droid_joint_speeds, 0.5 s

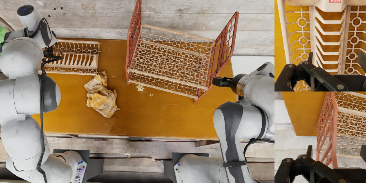R joints -3 -63 -9 -159 -4 127 -8, 353 -391 399, 50 -1 -87, 1 100 0, 88. L joints -20 26 33 -110 -15 132 110, 617 455 128, 0 5 -100, 100 -1 0, 82. Camera 54 -43 1131, 31 1 -95, 3 -100 -1

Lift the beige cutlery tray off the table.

[0.00, 0.00, 0.00, 0.00, 0.00, 0.00, 0.00, 0.00, 0.09, 0.16, -0.10, -0.03, -0.11, 0.18, 0.08, 0.07]
